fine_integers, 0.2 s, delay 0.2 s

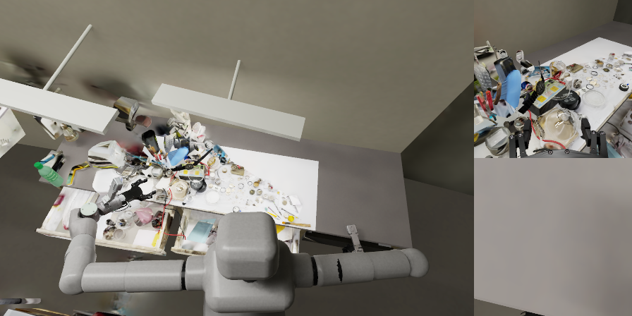R 181 -548 -122, 48 -10 -87, 10 -98 17, 2. L 406 428 204, 58 -75 -31, -79 -61 0, 68. Camera -112 37 1357, 50 -1 -87, -3 -100 0
18095,-54783,-12159,29055,2013,7328,232,40619,42784,20370,19716,-9699,14274,6827

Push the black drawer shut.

18293,-54736,-10835,28796,1892,7826,1830,40620,42783,20370,19689,-9715,14272,6902
